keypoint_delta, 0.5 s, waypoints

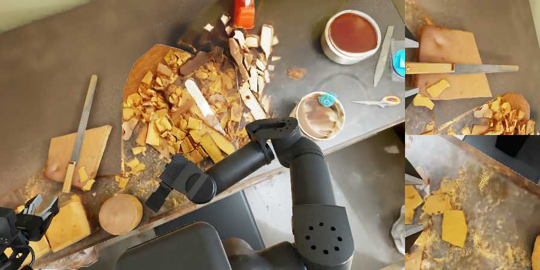R -78 954 13, -1 100 -2, -81 0 59, 50. L -483 861 -68, 10 71 70, 99 0 -14, 49. Camera 1017, 0 99 16, 100 0 0

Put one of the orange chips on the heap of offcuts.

R499544501497499503504499497 L500500500505500500496500501
